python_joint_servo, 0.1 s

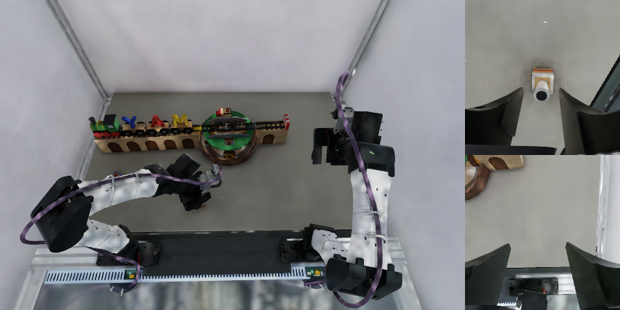R joints -13 55 72 -65 -8 -9, 228 -337 261, 68 0 -73, 0 -100 0, 84. L joints -46 79 41 -27 12 23, 179 86 45, 14 -46 -87, -95 -31 1, 51. Camera -184 -23 902, 54 -2 -84, -2 -100 2
right.servo_j([-0.234, 0.954, 1.255, -1.135, -0.138, -0.158])
right.gripper.move(0.084)
left.servo_j([-0.811, 1.375, 0.722, -0.472, 0.207, 0.393])
left.gripper.move(0.051)

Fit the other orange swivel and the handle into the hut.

left.servo_j([-0.826, 1.422, 0.709, -0.382, 0.197, 0.381])
left.gripper.move(0.052)
